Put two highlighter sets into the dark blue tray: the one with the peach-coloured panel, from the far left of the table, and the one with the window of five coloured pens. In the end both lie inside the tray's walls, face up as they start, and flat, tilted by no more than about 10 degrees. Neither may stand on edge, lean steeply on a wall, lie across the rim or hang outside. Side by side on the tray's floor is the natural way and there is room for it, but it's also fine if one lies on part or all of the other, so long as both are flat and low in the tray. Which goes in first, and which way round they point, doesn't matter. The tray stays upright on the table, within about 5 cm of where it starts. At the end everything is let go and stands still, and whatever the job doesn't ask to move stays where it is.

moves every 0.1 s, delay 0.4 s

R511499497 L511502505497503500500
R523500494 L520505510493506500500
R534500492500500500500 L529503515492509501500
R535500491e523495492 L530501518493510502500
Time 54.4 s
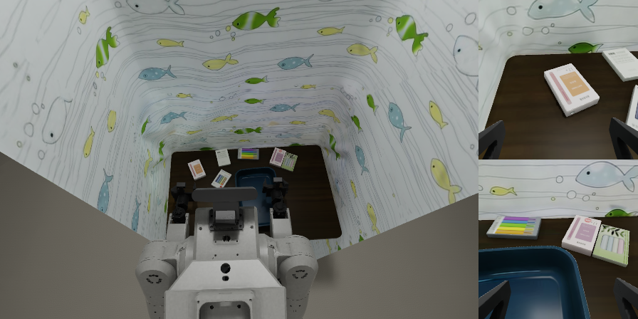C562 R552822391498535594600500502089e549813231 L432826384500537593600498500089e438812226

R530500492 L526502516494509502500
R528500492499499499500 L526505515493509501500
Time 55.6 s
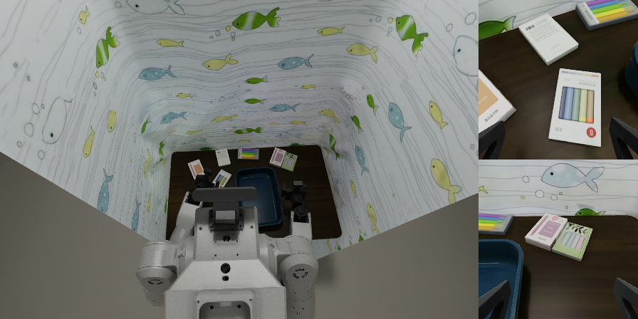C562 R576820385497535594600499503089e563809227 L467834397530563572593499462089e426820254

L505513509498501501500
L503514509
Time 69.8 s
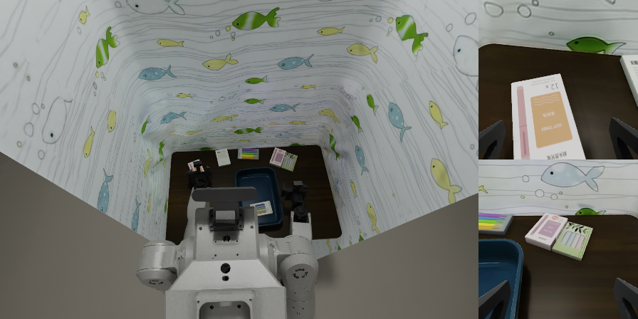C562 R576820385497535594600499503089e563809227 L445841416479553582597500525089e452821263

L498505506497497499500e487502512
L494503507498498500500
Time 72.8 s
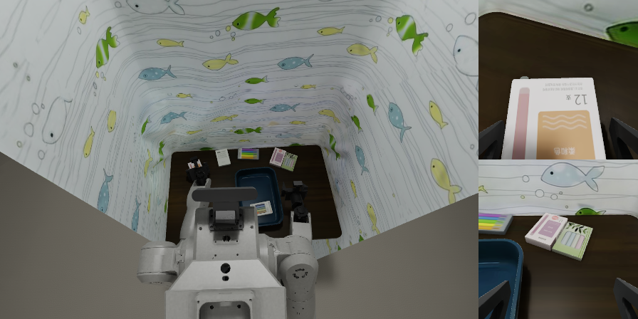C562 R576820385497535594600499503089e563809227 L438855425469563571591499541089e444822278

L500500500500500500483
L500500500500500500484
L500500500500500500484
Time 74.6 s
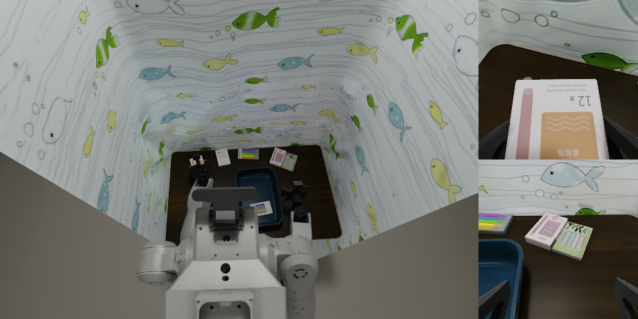C562 R576820385497535594600499503089e563809227 L443838422469558576593501537076e444822275

hold
L513498496500504500490
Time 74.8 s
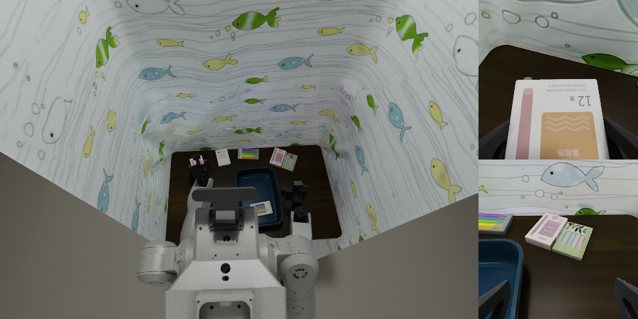C562 R576820385497535594600499503089e563809227 L443838422469558576593501537076e444822275

L526496491500508500490
L533496487500511500490
L537499485499512499490
L533499485499511500490
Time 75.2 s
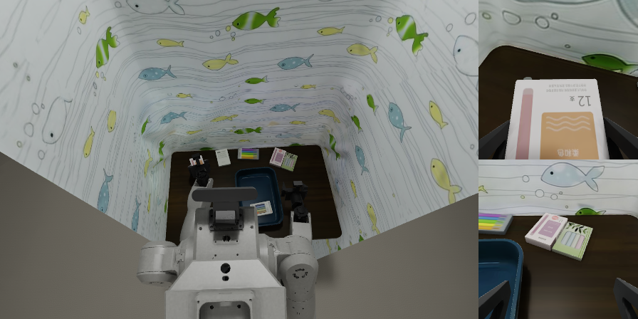C562 R576820385497535594600499503089e563809227 L443837422469557576593500537076e444822274

L519499492500506501490
L520499492500507501490
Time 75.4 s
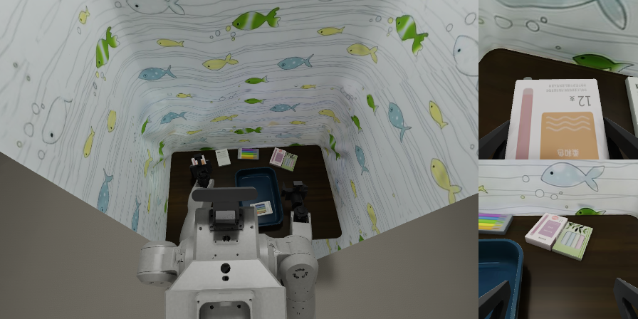C562 R576820385497535594600499503089e563809227 L448836421474557578595500532076e443822273

L529498489500509500490
L532497486500511500490
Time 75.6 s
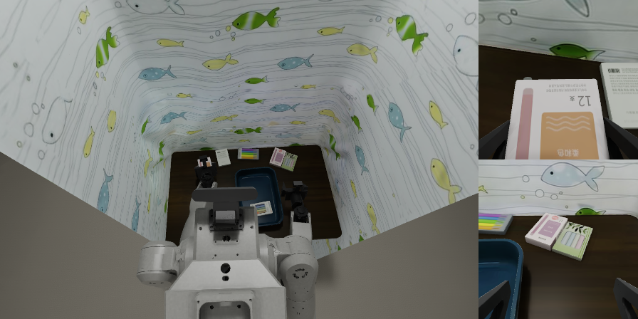C562 R576820385497535594600499503089e563809227 L456835418481558580597500523076e441822271

L522500490499507500490e485500500
L520500491499507500490e483499503
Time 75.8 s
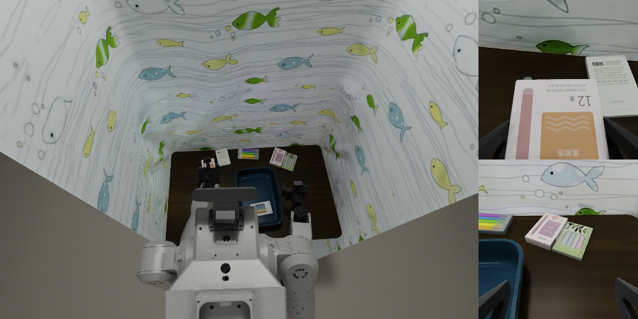C562 R576820385497535594600499503089e563809227 L461835417485557580598500518076e440822270

L525499490500509501490
L531493490501511501490
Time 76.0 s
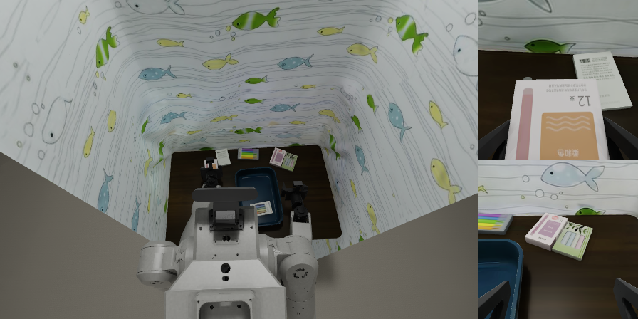C562 R576820385497535594600499503089e563809227 L466834415490557582599500512076e439822269

L520495495501507500490
L522497493500507500490
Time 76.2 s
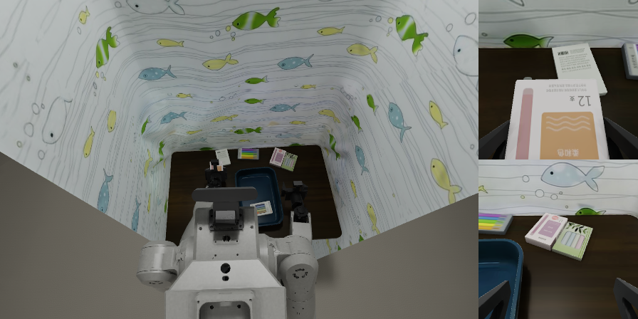C562 R576820385497535594600499503089e563809227 L473835412496558581600499506076e436822268

L529497490500509500490
L534495489501511500490e485499511
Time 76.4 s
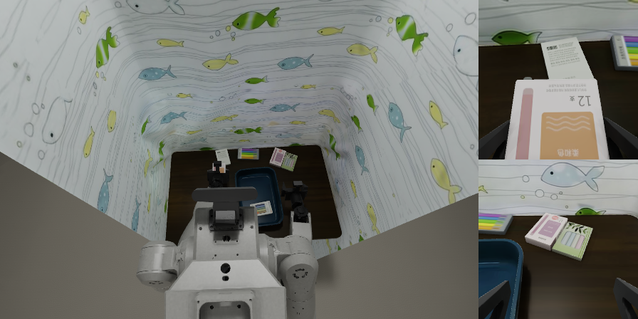C562 R576820385497535594600499503089e563809227 L477835410500558581600500500076e434822268

L523496493500508500490e484499511
L517497495500507501490
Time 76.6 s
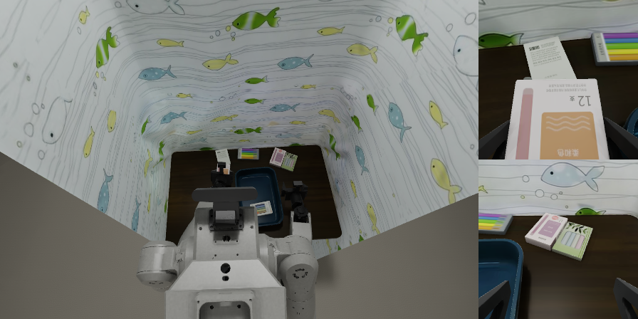C562 R576820385497535594600499503089e563809227 L482834408505558581600500494076e432822268

L521497494501508501490
L532496490501511500490
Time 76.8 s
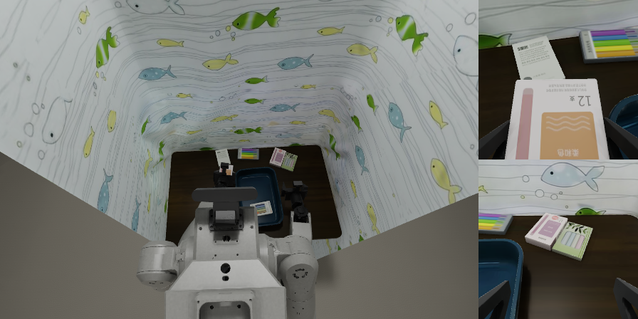C562 R576820385497535594600499503089e563809227 L489833406510558581599500488076e431822269

L524498491500508500490
L520498493500507500490e490498513
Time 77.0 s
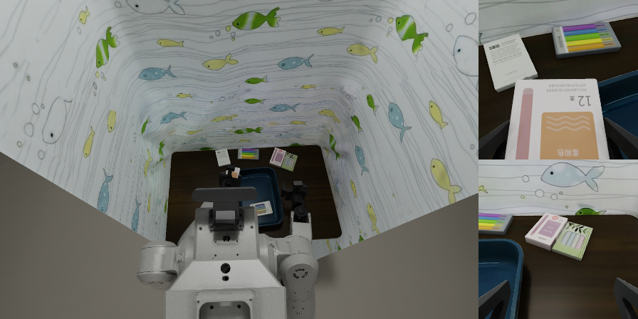C562 R576820385497535594600499503089e563809227 L495834404516559579598499481076e428821270

L527498491500509500490e488498517
L531498491501511501490
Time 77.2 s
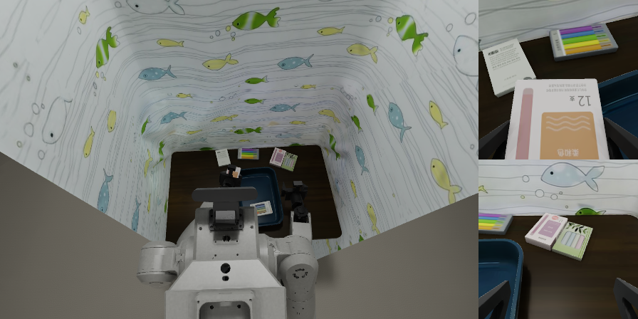C562 R576820385497535594600499503089e563809227 L498833403520558579597501475076e427821272

L518499495501506501490
L520501494500507500490
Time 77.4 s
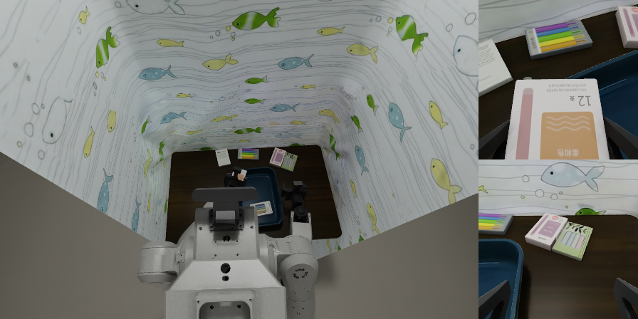C562 R576820385497535594600499503089e563809227 L505833400526558577595499469076e426821273

L529504489499510500490e495498517
L533503490500511501490e495497524
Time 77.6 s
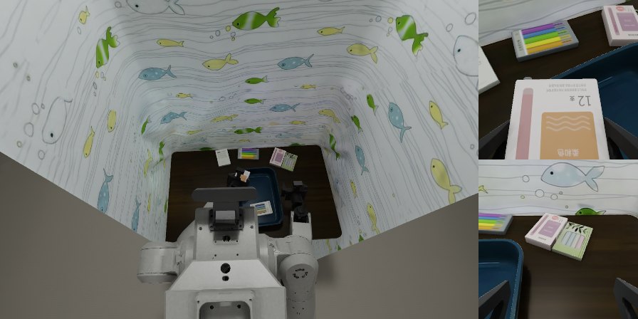C562 R576820385497535594600499503089e563809227 L510832398530558576593500463076e423821276

L521501494500507500490
L517506498500506501490
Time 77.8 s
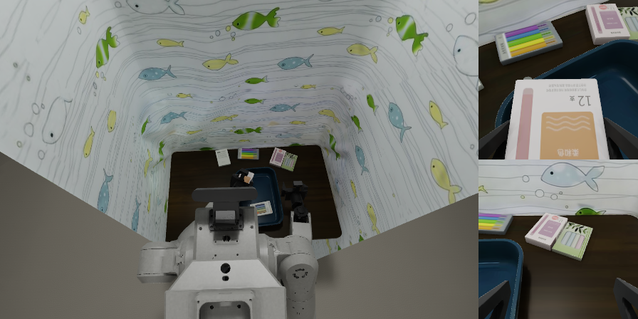C562 R576820385497535594600499503089e563809227 L515833396534558574591500458076e423820278

L523513496499508501490
L529516494499509501490
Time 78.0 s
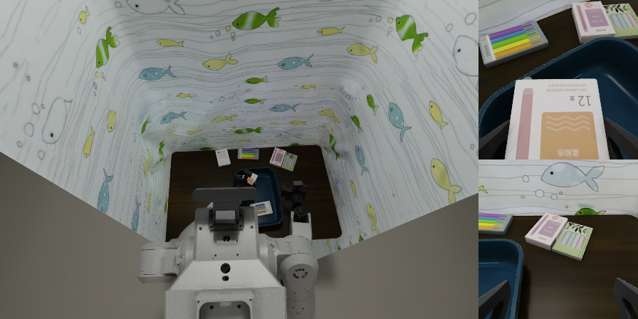C562 R576820385497535594600499503089e563809227 L521833394539559571588500452076e422820281

L519523497498505502490
L509525503e499497515
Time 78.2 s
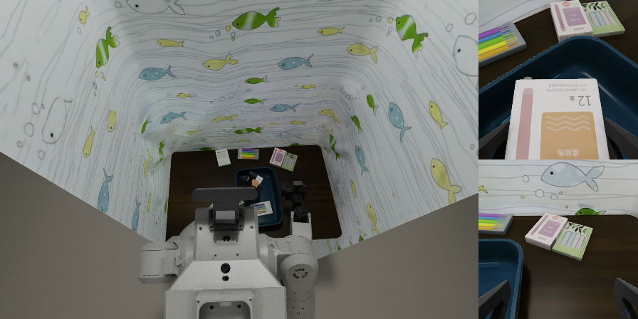C562 R576820385497535594600499503089e563809227 L526834392544559568585499447076e422820284

L504523504499501501490e497497513
L501518506499501502490
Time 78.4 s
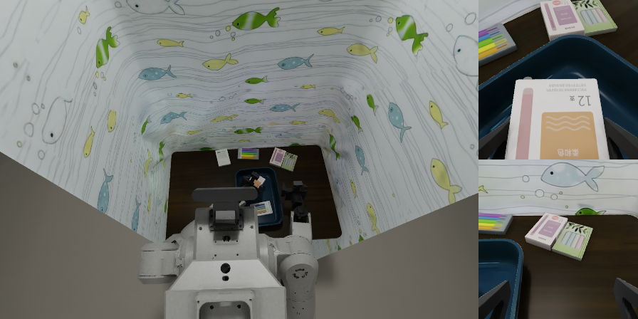C562 R576820385497535594600499503089e563809227 L531836391547559565581500442076e422820287

L499515506
L501510503
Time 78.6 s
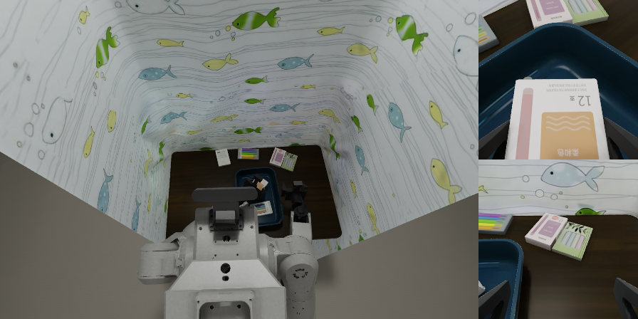C562 R576820385497535594600499503089e563809227 L534842390548561563580500439076e423819289

L501508502
L501507501
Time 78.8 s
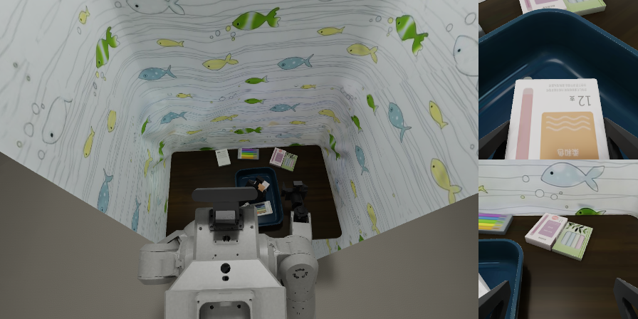C562 R576820385497535594600499503089e563809227 L536847389549562561579500438076e423819291

L501508501e497498508
L501508501e497498509
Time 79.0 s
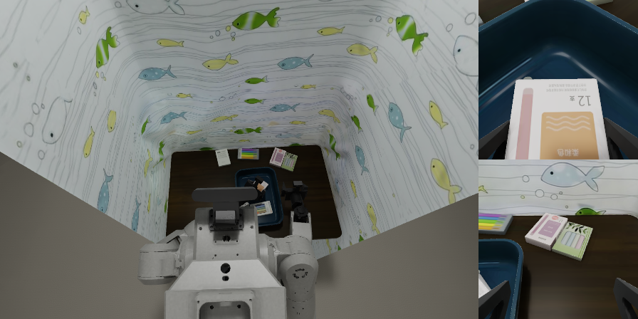C562 R576820385497535594600499503089e563809227 L535850391547563562579500439076e422819291

L501507502
L499507503499499501490
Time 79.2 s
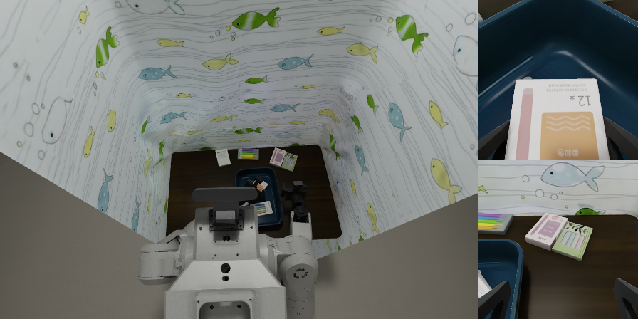C562 R576820385497535594600499503089e563809227 L534851391547563562579500439076e422819291

L498505503
L499502502
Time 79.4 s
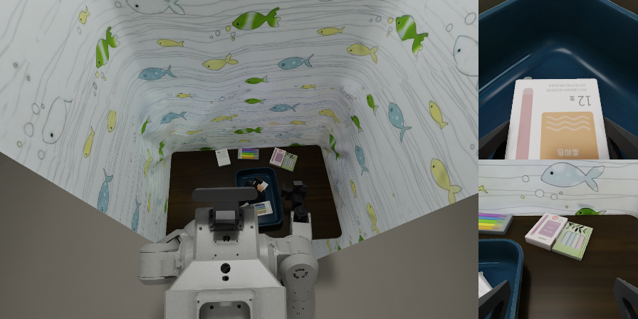C562 R576820385497535594600499503089e563809227 L536853390548563561579500438076e422819292

hold
L499502501
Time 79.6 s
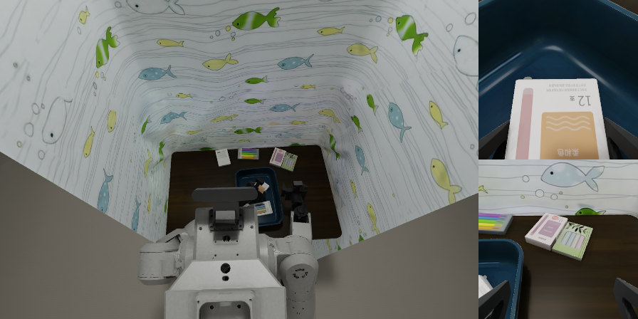C562 R576820385497535594600499503089e563809227 L537854390549563561578499438076e422818293

L499501501
hold
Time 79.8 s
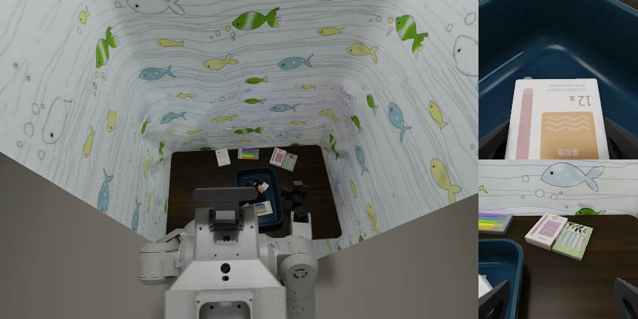C562 R576820385497535594600499503089e563809227 L536854390549563561579499438076e422818293

hold
L500501501500500500515
L500501501500500500515
L500501500500500500512
hold
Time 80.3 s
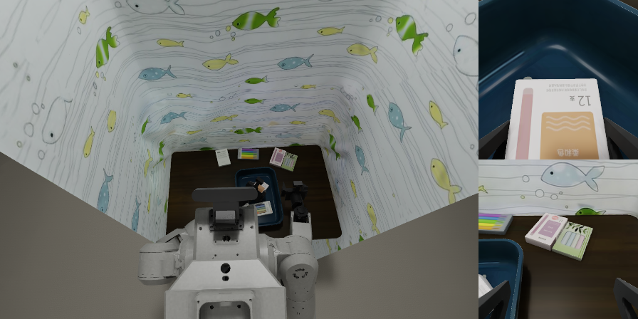C562 R576820385497535594600499503089e563809227 L536854390548563561579499438076e422818293

hold
hold
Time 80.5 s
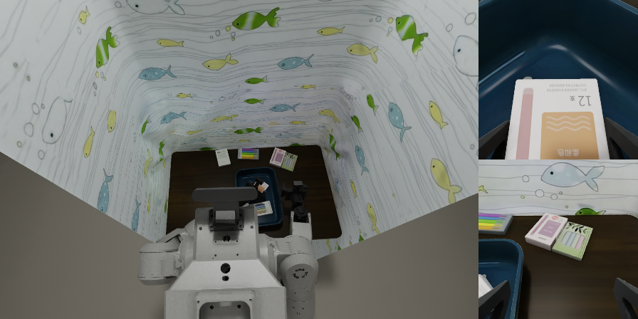C562 R576820385497535594600499503089e563809227 L536854391548563561579500438082e422818293

hold
L500493499
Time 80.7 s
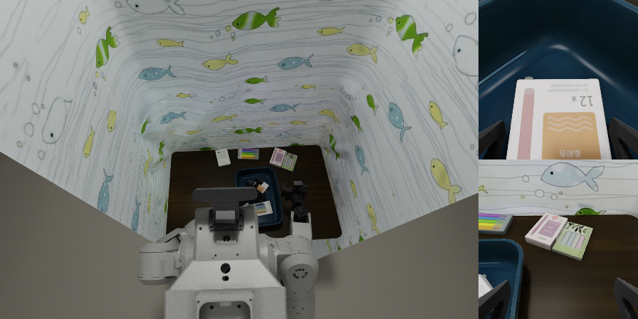C562 R576820385497535594600499503089e563809227 L536854391548563561579500438089e422818293

L500485499
L497475497503499498500
L495465495505498496500
L491461491505495496500
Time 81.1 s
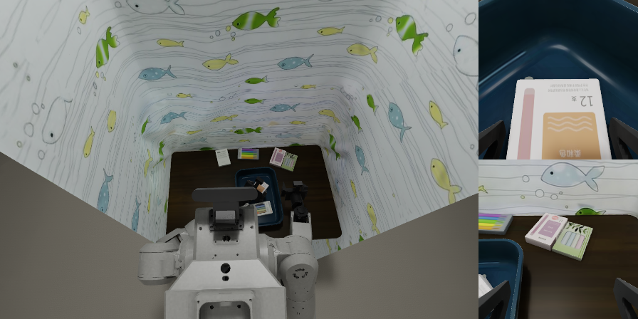C562 R576820385497535594600499503089e563809227 L536854391548563561579500438089e422818293

L486463488504491497500
L489467486503491497500
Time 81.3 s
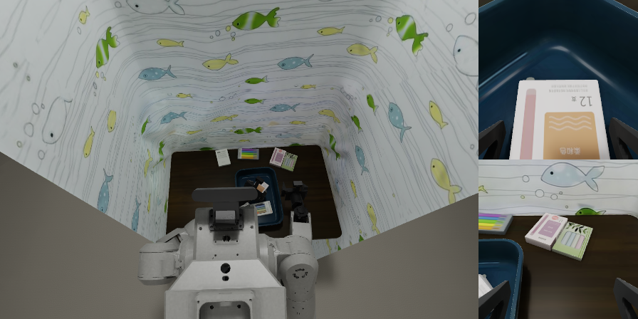C562 R576820385497535594600499503089e563809227 L536851391548563561579500439089e422818293

L494471486503492497500
L498484491502496498500e500501492
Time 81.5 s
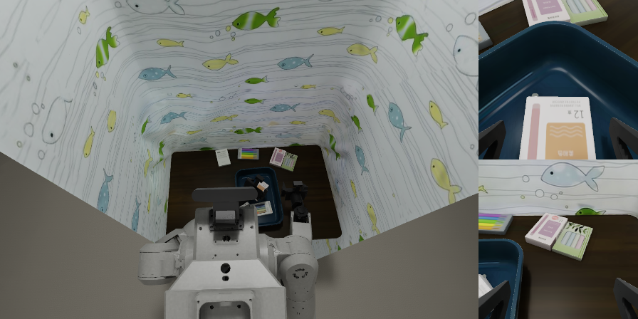C562 R576820385497535594600499503089e563809227 L535842391548558565581500441089e421819292

L500496496e497499500
L498499501
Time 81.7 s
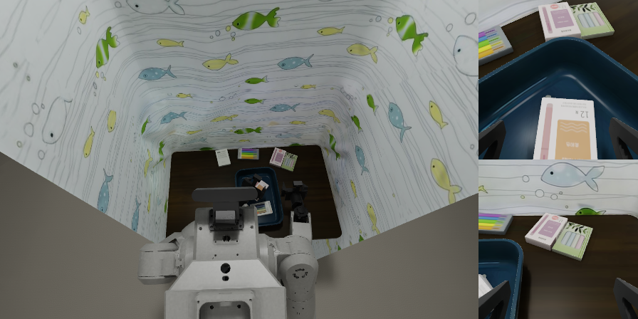C562 R576820385497535594600499503089e563809227 L532834389544555571585500447089e421819287

L498501502
hold
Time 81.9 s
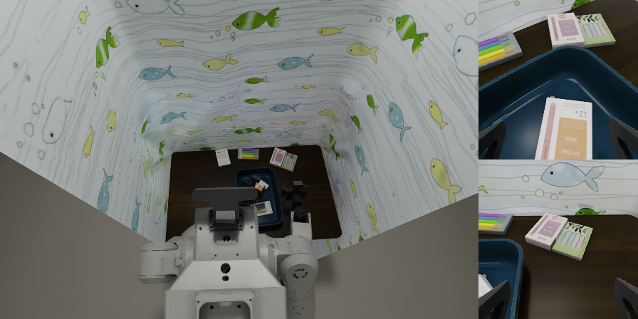C562 R576820385497535594600499503089e563809227 L531829387541553574587500451089e422820284

hold
hold
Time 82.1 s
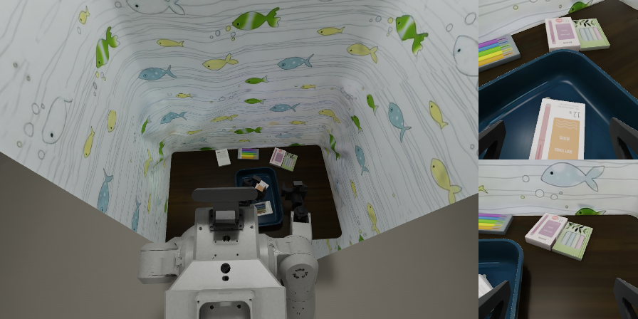C562 R576820385497535594600499503089e563809227 L531828386542553574587499451089e422820283

hold
hold
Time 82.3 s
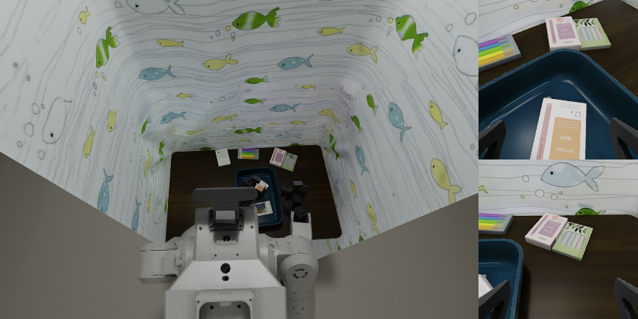C562 R576820385497535594600499503089e563809227 L531828386542553574587499451089e421820283

hold
hold
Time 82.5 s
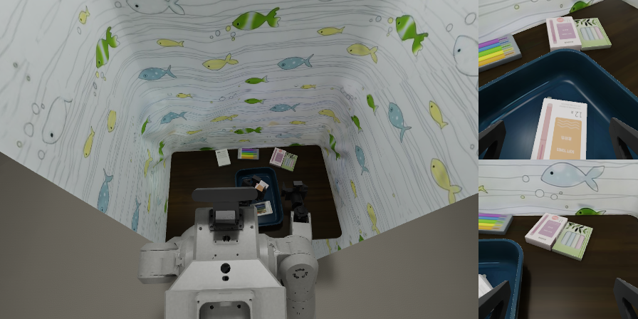C562 R576820385497535594600499503089e563809227 L531828386542553574587499451089e421820283

hold
hold
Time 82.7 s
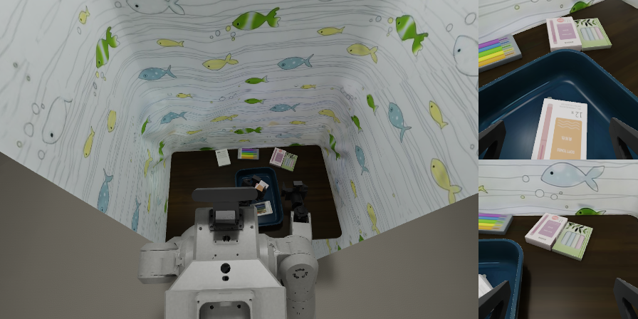C562 R576820385497535594600499503089e563809227 L531828386542553574587499451089e421820283

hold
hold
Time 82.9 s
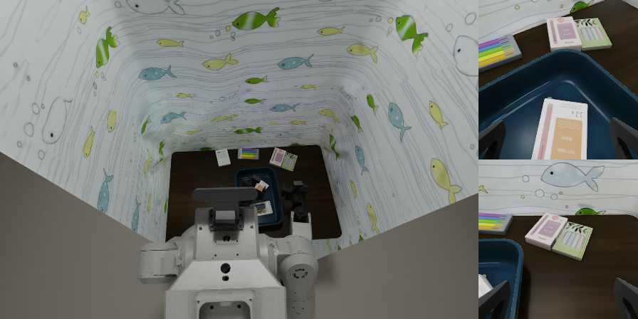C562 R576820385497535594600499503089e563809227 L531828386542553574587499451089e421820283

hold
hold
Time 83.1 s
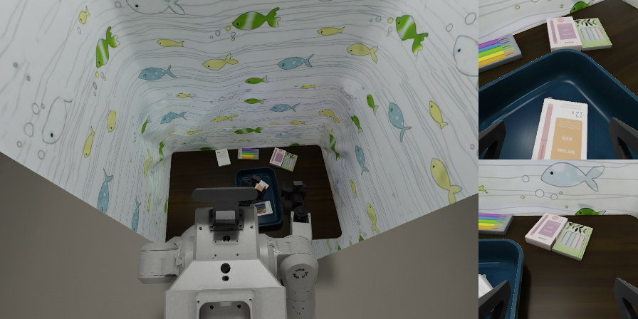C562 R576820385497535594600499503089e563809227 L531828386542553574587499451089e421820283

hold
hold
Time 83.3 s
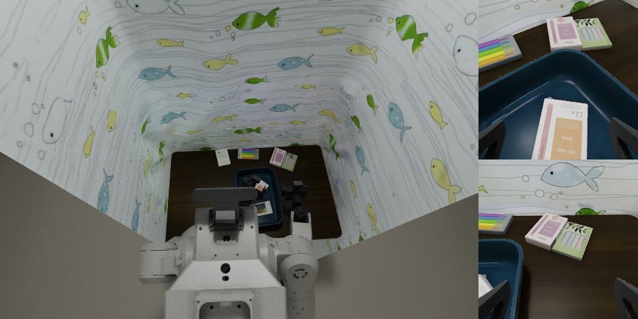C562 R576820385497535594600499503089e563809227 L531828386542553574587499451089e421820284

done
